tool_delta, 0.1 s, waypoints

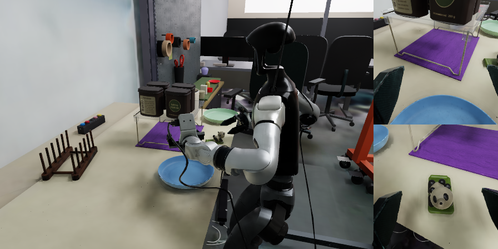R 171 442 1030, -93 32 -17, -18 1 98, 85. L -17 367 806, -19 18 96, 98 -2 20, 85. Camera 506, 0 38 92, 100 0 0

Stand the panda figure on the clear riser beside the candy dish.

R495501495498498501499 L500499500500500500501
